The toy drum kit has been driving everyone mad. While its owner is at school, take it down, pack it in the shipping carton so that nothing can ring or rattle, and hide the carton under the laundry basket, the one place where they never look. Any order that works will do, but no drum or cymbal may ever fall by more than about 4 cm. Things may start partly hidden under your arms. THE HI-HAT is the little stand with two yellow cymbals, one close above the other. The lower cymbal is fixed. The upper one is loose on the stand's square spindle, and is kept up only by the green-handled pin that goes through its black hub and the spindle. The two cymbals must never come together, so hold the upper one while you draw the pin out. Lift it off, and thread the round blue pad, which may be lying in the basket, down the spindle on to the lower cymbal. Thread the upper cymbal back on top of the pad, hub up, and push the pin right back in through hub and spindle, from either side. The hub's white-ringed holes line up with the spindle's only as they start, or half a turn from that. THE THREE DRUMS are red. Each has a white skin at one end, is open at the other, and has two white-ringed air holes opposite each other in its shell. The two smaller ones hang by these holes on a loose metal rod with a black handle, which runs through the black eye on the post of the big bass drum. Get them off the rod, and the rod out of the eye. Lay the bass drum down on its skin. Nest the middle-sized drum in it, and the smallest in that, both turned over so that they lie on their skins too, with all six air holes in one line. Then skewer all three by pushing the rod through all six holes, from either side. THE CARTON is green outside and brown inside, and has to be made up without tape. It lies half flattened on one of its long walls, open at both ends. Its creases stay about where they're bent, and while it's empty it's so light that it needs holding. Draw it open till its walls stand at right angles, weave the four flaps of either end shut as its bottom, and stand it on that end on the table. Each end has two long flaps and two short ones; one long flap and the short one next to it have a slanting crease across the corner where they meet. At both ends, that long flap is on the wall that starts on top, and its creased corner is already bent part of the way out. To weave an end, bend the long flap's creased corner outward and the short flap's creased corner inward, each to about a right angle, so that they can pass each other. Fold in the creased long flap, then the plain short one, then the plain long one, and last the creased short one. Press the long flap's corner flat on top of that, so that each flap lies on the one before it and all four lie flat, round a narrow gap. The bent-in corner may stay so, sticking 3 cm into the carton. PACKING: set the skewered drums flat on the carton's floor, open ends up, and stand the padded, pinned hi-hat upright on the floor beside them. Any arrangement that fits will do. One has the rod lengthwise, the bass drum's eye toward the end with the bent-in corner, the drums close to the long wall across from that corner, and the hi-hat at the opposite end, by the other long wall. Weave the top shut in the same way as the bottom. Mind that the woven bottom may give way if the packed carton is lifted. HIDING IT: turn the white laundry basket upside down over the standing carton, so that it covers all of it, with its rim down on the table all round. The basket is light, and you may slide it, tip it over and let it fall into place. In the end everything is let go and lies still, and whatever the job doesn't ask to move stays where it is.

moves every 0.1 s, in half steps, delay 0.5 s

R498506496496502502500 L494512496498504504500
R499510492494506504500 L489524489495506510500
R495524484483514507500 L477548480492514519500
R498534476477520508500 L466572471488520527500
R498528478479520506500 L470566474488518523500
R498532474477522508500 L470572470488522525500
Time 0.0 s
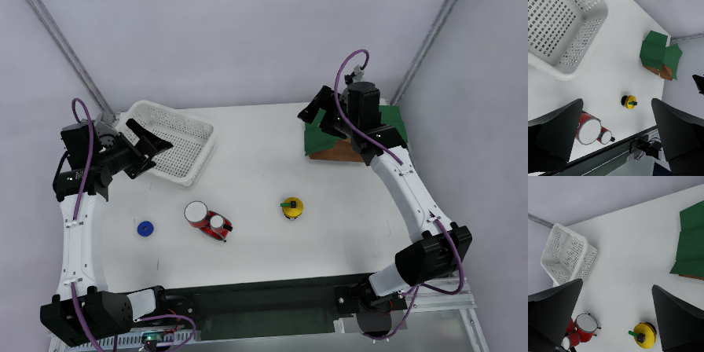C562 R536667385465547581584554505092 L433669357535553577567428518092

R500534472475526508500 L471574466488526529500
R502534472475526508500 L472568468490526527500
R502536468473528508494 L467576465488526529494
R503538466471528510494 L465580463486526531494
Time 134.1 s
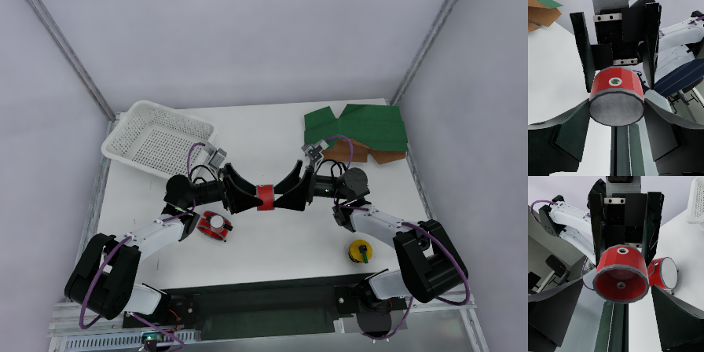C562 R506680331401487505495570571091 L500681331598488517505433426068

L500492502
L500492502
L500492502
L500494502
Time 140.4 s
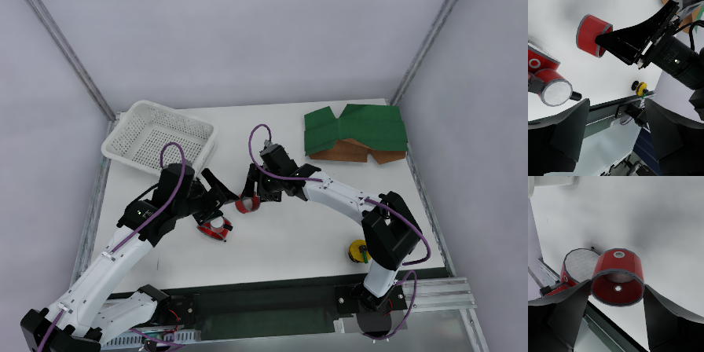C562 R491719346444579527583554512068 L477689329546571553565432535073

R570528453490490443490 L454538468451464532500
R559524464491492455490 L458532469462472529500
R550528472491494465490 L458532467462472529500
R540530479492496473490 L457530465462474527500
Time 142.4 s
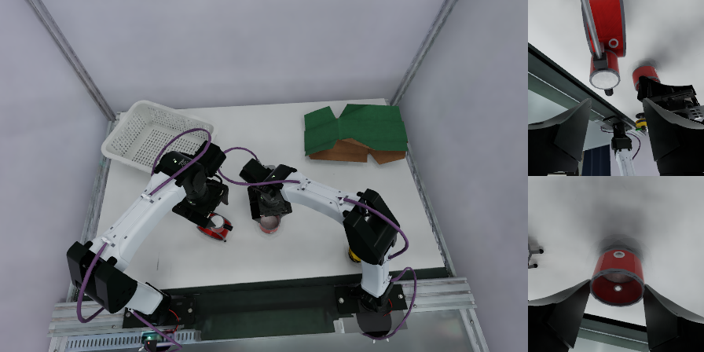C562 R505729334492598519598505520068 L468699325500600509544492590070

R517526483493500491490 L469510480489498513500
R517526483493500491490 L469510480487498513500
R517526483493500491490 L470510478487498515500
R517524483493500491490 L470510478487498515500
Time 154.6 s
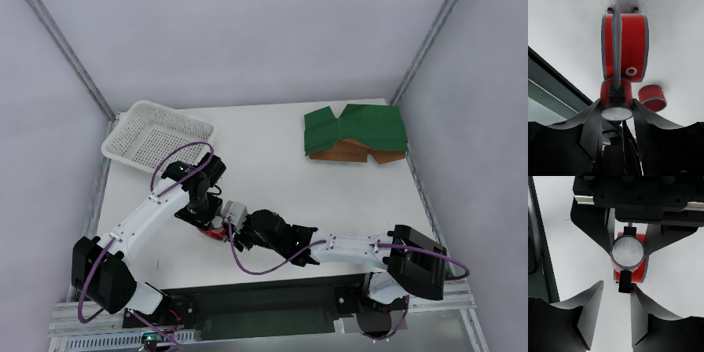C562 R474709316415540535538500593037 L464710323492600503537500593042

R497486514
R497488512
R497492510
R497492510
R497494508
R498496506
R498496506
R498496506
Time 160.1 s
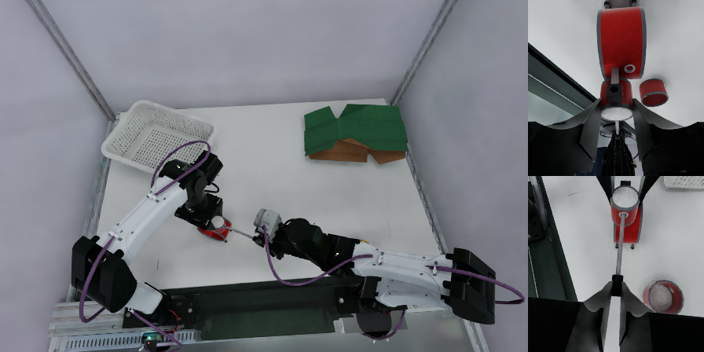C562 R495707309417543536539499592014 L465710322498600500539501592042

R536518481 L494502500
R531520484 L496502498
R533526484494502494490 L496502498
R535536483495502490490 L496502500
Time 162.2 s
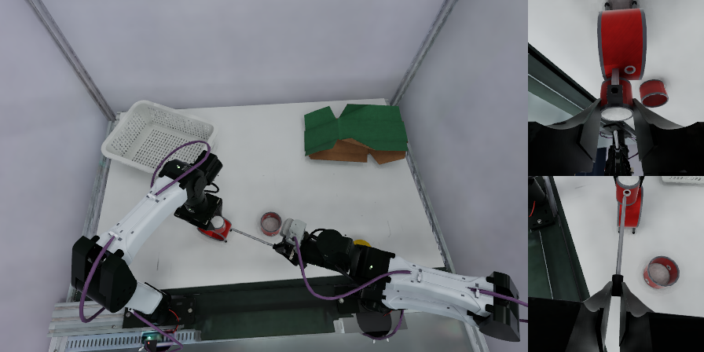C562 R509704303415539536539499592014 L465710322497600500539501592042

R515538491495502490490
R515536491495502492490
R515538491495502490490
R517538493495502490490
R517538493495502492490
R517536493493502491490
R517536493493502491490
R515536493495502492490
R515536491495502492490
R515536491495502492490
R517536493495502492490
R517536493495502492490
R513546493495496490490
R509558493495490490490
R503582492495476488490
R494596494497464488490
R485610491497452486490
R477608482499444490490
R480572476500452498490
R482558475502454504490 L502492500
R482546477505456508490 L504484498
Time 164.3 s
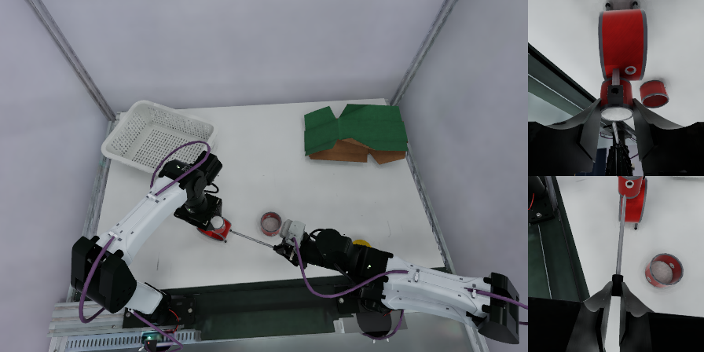C562 R509709303415542532535499594014 L464710322497600500539501592041

R485552483504462506490 L508470501504502498490
R496560480502470500490 L512456505508504497490
R502546478502480502490 L515448513519514493490
R504532480502486506490 L517446519527522490490
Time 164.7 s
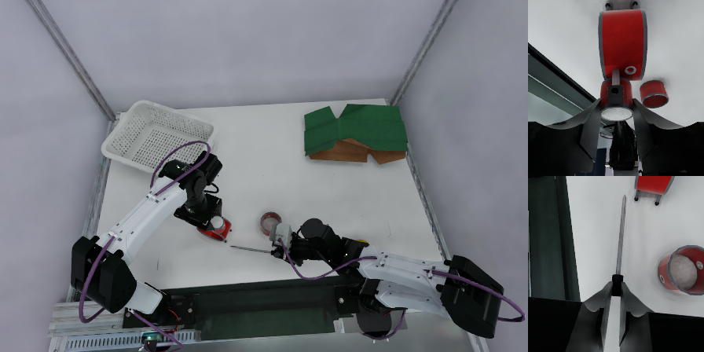C562 R507726304416552514517501598014 L464710322497600500539501592041

R507528483500490504490 L516454523535530487490
R511528483498492502490 L518460531541536483490
R513522485498494500490 L521468538543540483490
R513518483 L521478538543542483490
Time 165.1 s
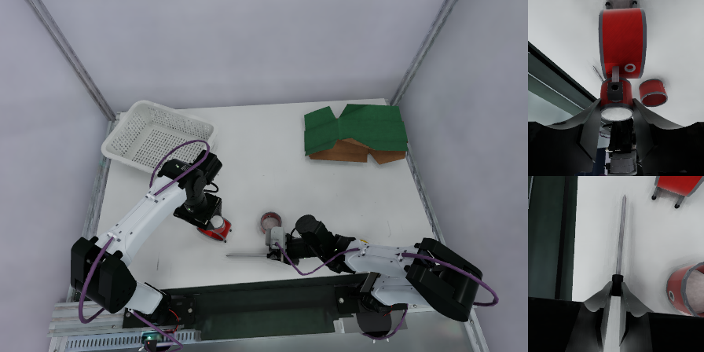C562 R504733303414551502503500600014 L465708323498600502538500592041

R515518481496496498490 L523480544543542483490
R517518481494496498490 L525480546546544481490
R520520479494496496490 L526472548548544480490
R520522479492496495490 L528468548550544478490
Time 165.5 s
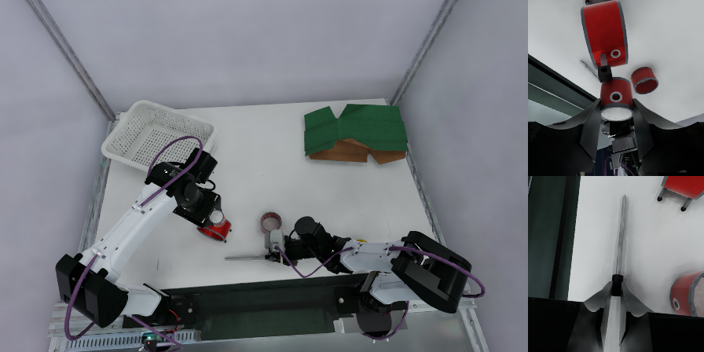C562 R503736303413549501500498600014 L466701324504599517546483587041

R520522479492496495490 L532464549550546478490
R520522479492496495490 L534464551550546478490
R520522479492496495490 L534462553552546478490
R520522479492496495490 L534460551554546478490
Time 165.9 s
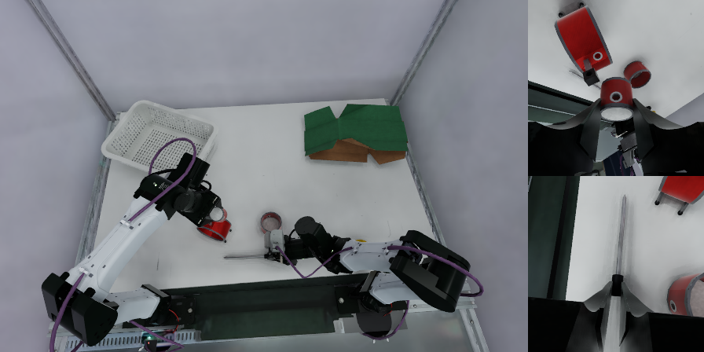C562 R503735304412548501499497600014 L466700327514593533558466574041

R520524479492496495490 L534456549556548478490
R517520481494498496490 L536450549558548476490
R513514487496498496490 L536446549558550476490
R511512487 L537446547558550476490
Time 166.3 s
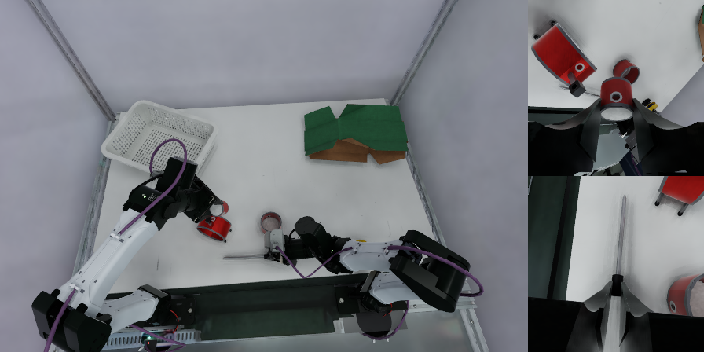C562 R502735304412547501499497600014 L467698331527584546565448556041

R511512489 L535444545560550477490
R511512489 L535442543562550477490
R511512489 L535440539564550477490
R511512489 L535438539564552477490
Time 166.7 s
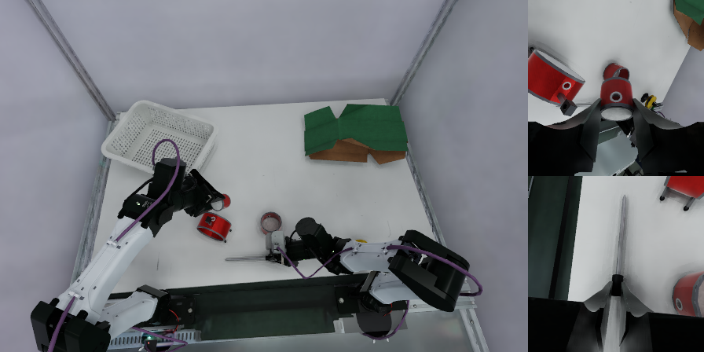C562 R504736302412548500499498600014 L469696335542572555568435535041

R511512489 L533440537564552479490
R511510489 L531444536564552479490
R509508491 L530450532564550481490
R507508490 L528450530564550479490
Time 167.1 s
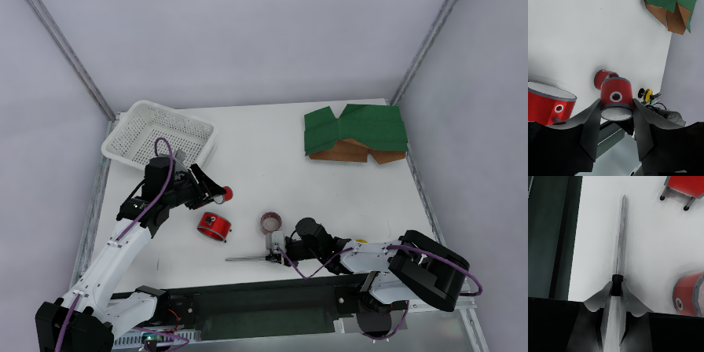C562 R504736302412548500499498600014 L470693340557557559565425511041

R507508490 L526448526564550481490
R507506492 L524448522562546483490
R509506493 L521454516555540486490
R509506493 L517456509551538488490
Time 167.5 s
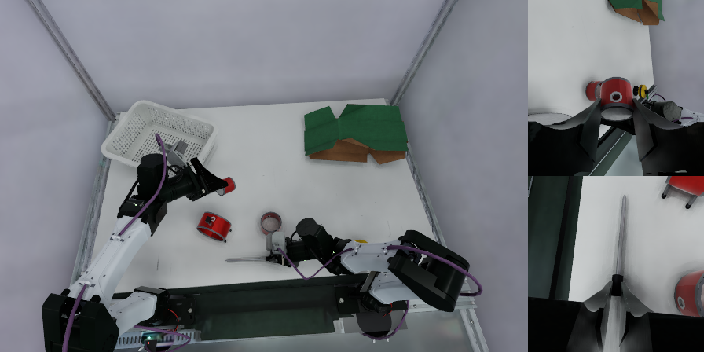C562 R504737302413548500499498600014 L473689345571539558557419484041

R507506492 L513462509549536488490
R507508492 L509468509545534489490
R507506492 L509470509543530489490
R507506490 L508470505539526491490
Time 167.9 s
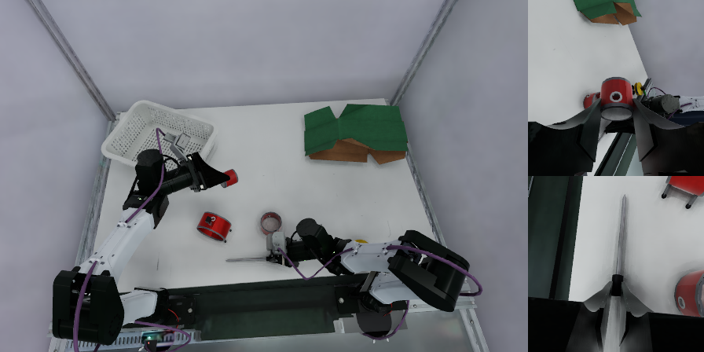C562 R504737302412548500499498600014 L475686349583521552545420461041

R507506490 L506470500531520492490
R507506492 L504476498524516496490
R509506493 L502482498518512497490
R507506492 L500488500514510499490
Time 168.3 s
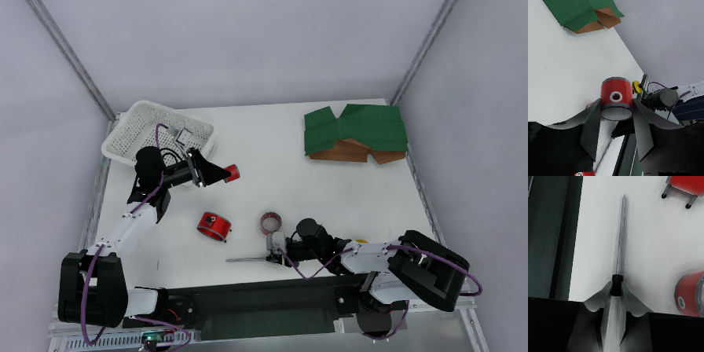C562 R504737302412548500499498600014 L477683352589509544535425444041

R507506492 L500492500512508499490
R507506492 L500494502512508499490
R507506492 L500494502510508499490
R507506490 L500494502510508501490
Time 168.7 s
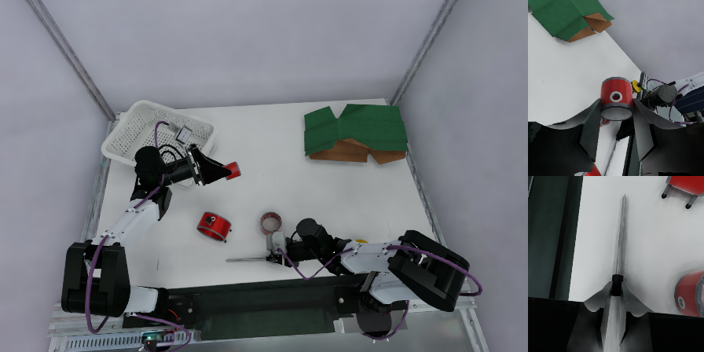C562 R504737302412548500499498600014 L477681352592502539529430435041

R507506492 L500496502510508501490
R507506492 L500496502510506501490
R507506492 L500496504508506501490
R507506492 L500496504508506501490
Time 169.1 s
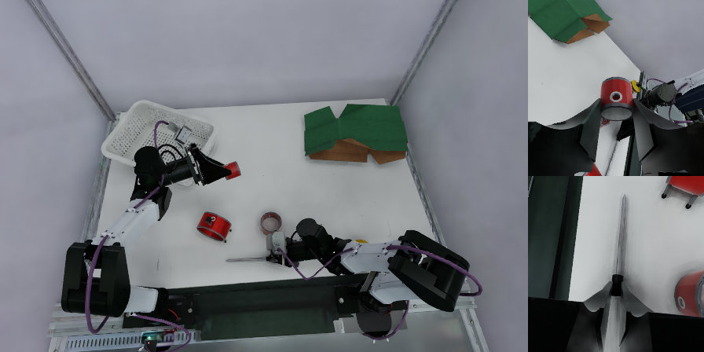C562 R504737302412548500499498600014 L477680352592501538528431434041

R507506492 L500496504508506501490
R507506492 L500496504508506501490
R507506492 L500496504508506501490
R507506492 L500496504510506501490
R507506492 L500492504510504501490
R507506492 L500486504512504499490
R506506494 L500484502512502499490
R504506496 L500484504510502499490
R504506496 L500486504508502501490
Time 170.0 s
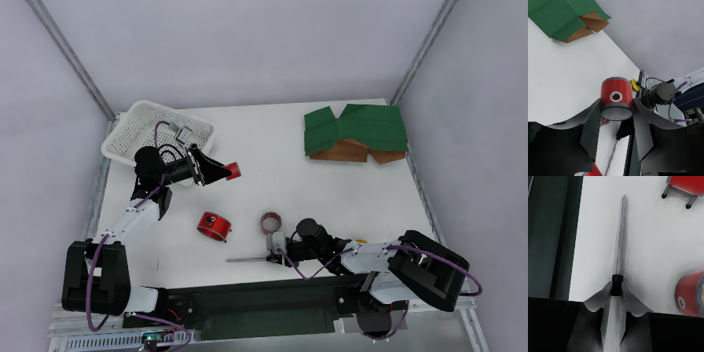C562 R504737302412548499498498600014 L478681351593501537527430434041

R504506496 L500488504506502500490
R504506498 L500490504506500500490
R504506498 L500490504
R504506498 L500490504
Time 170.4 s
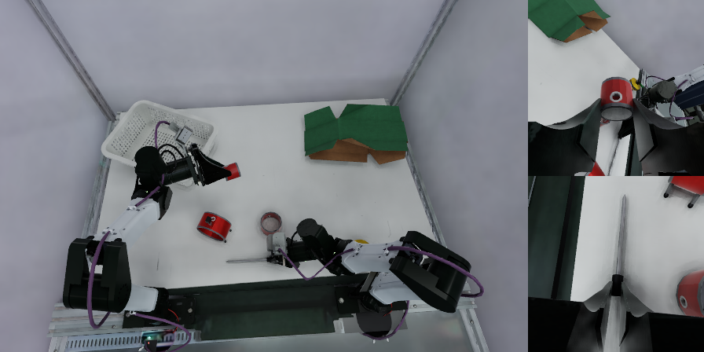C562 R505737301413549499498499600014 L477681351594501535526431432041

R502506498 L500490504
R502506498498500498514 L500490504
R502506498498500498508 L500490504
R502506498498500498508 L500490504
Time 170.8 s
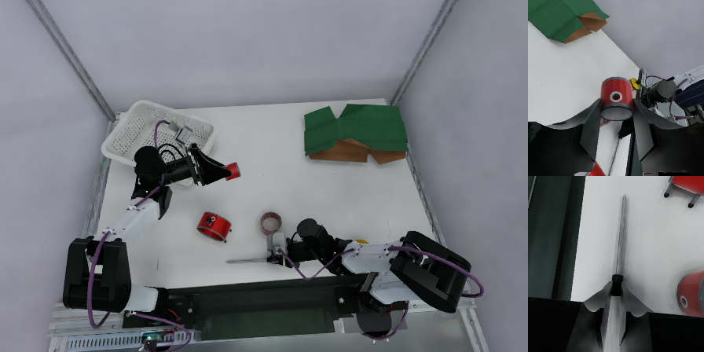C562 R505737301413549499498499600014 L477680351594500535526431432041

L500490504
L500492504
L500494502
hold
R498498502500500502507
R498498502500500502507
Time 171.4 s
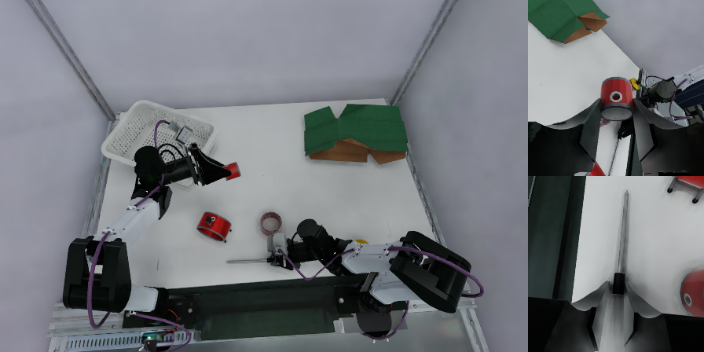C562 R505738301413550498498500600022 L477680351594500535526432432041

R498498502500500502506
R498498504
R498498504
R498496504
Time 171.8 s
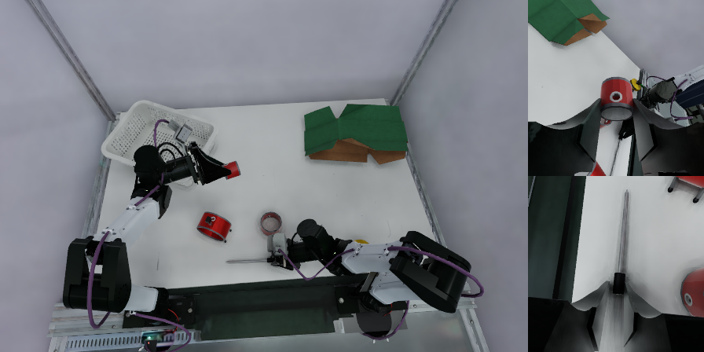C562 R505738301413550498498500600023 L477680352594500535526433431041

R498494504
R498492504
R499472508500502504500
R499454510498502504500
R502426520491504511500
R502404532485506517500
R502416530485506515500
R506420529475506518506
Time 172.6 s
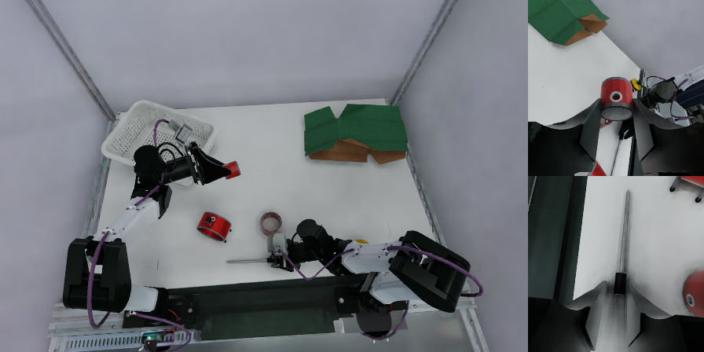C562 R505738300413550497497501600029 L477680352594500535526433430041

R512424527466504521506
R510434527468504520500
R508418533468504526508 L504500496500502500490
R506408529466502529508 L509498493500504500490
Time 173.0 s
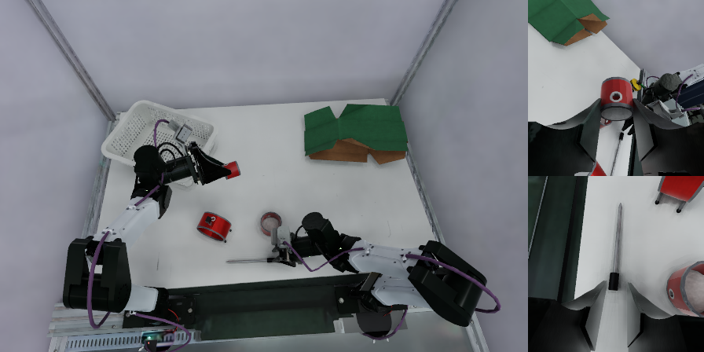C562 R506729304411545499500502600029 L477680352594500535526433430041

R504416524470502526506 L511498491
R508410533470504528510 L530500474500512500490
R506406533470502530510 L547500459500518500490
R504414530474502528507 L551500458500520500490
